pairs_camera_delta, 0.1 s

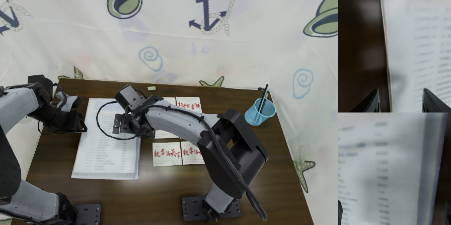R -140 68 701, -39 31 87, 92 18 35, 98. L -327 61 683, 22 40 89, 98 -9 -20, 41. Camera 706, 12 -47 -87

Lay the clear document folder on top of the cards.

R: position x=-1 y=+3 z=+4 rotation rx=-0.1 ry=+0.4 rz=-0.2 grip=+1 | L: position x=+1 y=+3 z=+3 rotation rx=-0.8 ry=+0.5 rz=+0.1 grip=-1
